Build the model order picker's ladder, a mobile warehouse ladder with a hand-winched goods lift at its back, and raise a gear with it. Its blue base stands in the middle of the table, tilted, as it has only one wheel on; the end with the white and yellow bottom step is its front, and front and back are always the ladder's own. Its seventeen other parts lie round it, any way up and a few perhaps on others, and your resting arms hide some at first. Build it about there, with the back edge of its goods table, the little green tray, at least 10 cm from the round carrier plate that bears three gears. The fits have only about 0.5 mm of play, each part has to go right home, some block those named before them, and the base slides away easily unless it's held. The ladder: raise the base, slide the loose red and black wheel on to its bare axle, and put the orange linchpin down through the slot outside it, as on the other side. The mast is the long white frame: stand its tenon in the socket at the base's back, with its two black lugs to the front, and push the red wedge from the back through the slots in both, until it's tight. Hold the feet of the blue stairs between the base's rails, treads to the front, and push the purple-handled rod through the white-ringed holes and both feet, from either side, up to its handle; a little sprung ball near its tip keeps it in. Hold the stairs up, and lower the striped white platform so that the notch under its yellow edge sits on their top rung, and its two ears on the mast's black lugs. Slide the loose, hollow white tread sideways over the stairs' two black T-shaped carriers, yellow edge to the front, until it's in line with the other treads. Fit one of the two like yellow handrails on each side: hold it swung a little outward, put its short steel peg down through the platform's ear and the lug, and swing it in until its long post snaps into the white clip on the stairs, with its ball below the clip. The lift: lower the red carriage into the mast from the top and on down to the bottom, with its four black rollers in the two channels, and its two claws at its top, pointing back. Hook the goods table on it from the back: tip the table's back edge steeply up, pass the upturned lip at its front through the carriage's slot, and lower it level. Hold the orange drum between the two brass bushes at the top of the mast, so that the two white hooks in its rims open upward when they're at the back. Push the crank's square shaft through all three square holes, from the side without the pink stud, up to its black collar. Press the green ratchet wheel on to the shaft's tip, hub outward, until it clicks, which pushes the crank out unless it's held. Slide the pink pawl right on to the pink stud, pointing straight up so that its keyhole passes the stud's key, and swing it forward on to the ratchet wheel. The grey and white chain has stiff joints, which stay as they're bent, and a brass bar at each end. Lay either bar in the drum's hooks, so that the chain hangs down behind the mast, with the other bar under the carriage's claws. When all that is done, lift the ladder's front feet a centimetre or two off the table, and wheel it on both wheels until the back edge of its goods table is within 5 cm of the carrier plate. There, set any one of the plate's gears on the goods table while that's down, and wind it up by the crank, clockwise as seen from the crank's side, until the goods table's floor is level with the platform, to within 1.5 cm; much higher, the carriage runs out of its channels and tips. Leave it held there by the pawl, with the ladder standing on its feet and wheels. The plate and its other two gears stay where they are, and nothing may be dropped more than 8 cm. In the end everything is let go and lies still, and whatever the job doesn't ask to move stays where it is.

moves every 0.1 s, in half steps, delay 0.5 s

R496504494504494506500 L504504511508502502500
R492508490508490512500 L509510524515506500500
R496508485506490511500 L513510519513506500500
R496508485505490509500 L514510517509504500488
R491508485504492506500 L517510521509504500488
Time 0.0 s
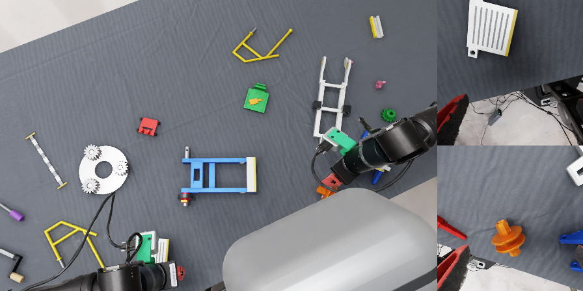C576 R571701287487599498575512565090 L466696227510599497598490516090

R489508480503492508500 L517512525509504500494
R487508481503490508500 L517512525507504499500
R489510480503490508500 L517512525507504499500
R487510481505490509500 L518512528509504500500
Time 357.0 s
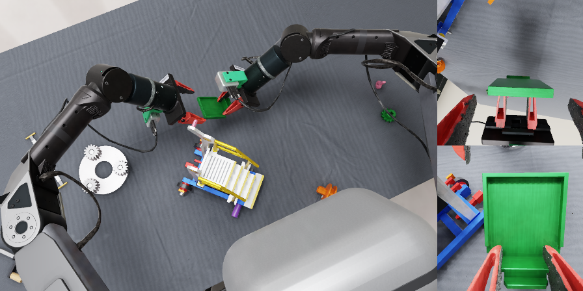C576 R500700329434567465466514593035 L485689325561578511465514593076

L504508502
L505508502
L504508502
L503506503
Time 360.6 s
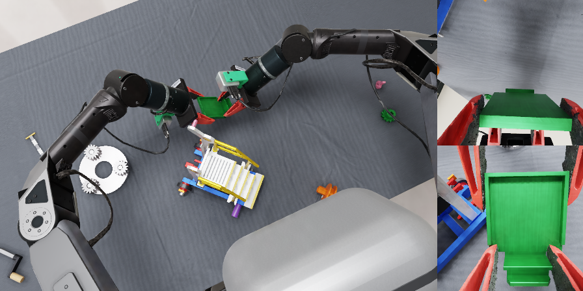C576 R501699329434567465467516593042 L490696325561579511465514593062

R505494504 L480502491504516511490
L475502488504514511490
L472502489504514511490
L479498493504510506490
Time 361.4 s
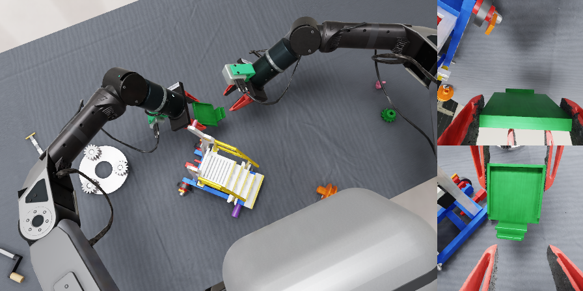C576 R504696331434567466467515593042 L485699321553584504481508598062

L474502486503512508490
L474502486503512508490
L474502486503512508490
L473502483503514508490
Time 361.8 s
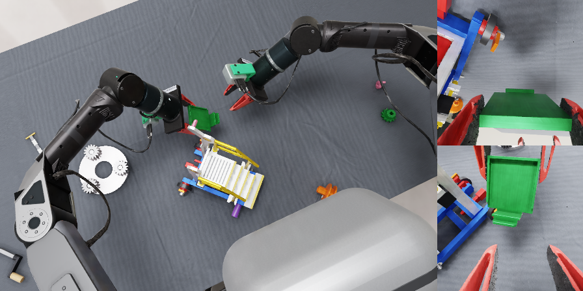C576 R504696331434567466467515593042 L481700319549587502488505599062

L473502483504514511490
L474502486504512511490
L476502485503512508490
L477502483503514508490
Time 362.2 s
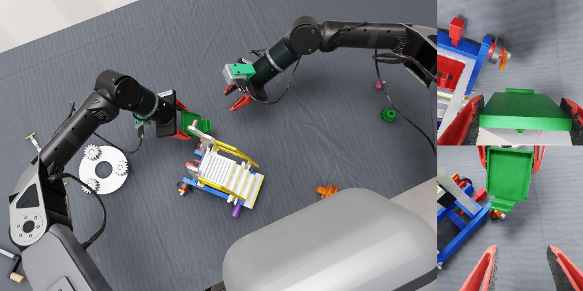C576 R504696331434567466467515593042 L476701316544590499497502600062

L476502480502514510490
L474504479502514510490
L481502485501512507490
L484502482502512510490
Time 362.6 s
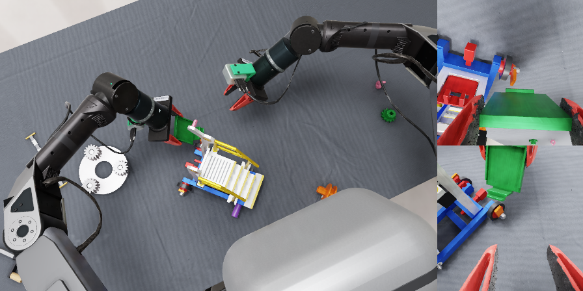C576 R504696331434567466467515593042 L471702313538592497506501600062

L485504475503516512490
L487504472502518510490
L486504478503514508490
L495504478503512508490
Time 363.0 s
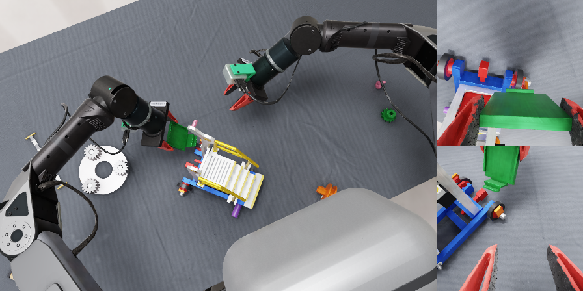C576 R504696331434567466467515593042 L467704309532595495515500599062

L504502478501512507490
L508502477501510507490
L507502479501508507490
L505502485500506504490
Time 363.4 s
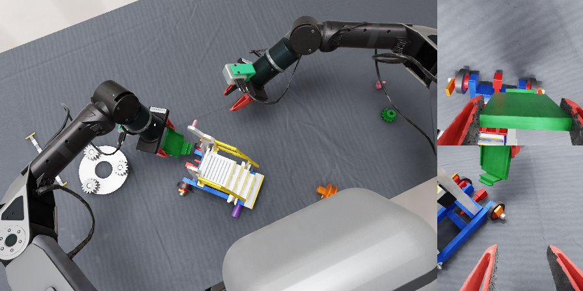C576 R504696331434567466467515593042 L465704305524597494526499597062

L505502489
L509502491
L511500490
L511500490500502500490
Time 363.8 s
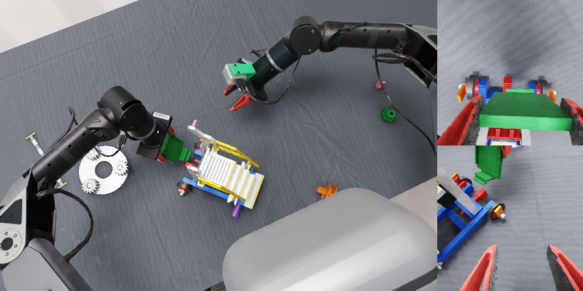C576 R504696331434567466467515593042 L466704302519598494533499594062

L509500491
L508502493
L506502492500502500490
L508500493
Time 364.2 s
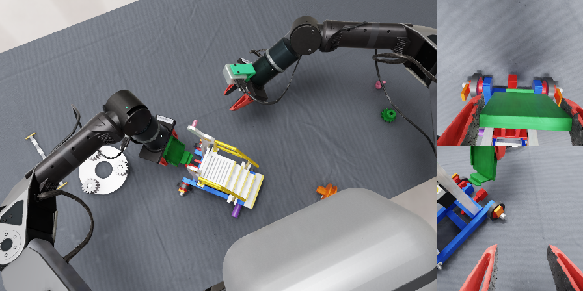C576 R504696331434567466467515593042 L467704300518598494534500594062

L508500493
L505500494501502503490
L505502494
L505502494
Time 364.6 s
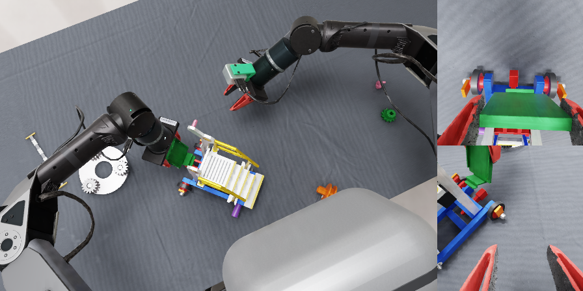C576 R504696331434567466467515593042 L469704299518598494535499594062

L504502495
L506500496
L507500494
L507500494
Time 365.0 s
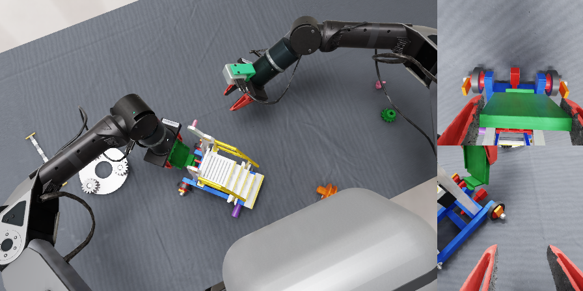C576 R504696331434567466467515593042 L470704298517598495536499593062

L505500494
L505500494
L505500494
L504502495
